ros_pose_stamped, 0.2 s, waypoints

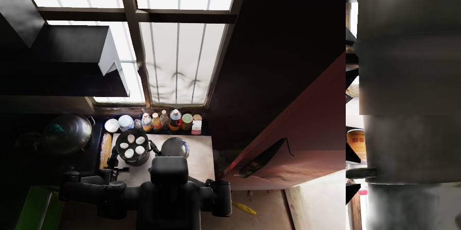R 401 134 141, 79 61 4, 1 -7 100, 31. L 369 395 140, 100 -6 1, 1 -3 -100, 32. Camera -93 -10 1470, 49 0 -87, 1 -100 1
right_pose: {position: {x: 0.4011, y: 0.1341, z: 0.1406}, orientation: {x: 0.324, y: 0.614, z: 0.656, w: 0.298}}
right_gripper: {position: 0.0306}
left_pose: {position: {x: 0.3690, y: 0.3946, z: 0.1403}, orientation: {x: -0.488, y: 0.508, z: -0.524, w: 0.479}}
left_gripper: {position: 0.0318}

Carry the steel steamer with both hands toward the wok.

right_pose: {position: {x: 0.4011, y: 0.1340, z: 0.1399}, orientation: {x: 0.326, y: 0.614, z: 0.654, w: 0.298}}
right_gripper: {position: 0.0322}
left_pose: {position: {x: 0.3687, y: 0.3968, z: 0.1391}, orientation: {x: -0.492, y: 0.509, z: -0.520, w: 0.477}}
left_gripper: {position: 0.0323}
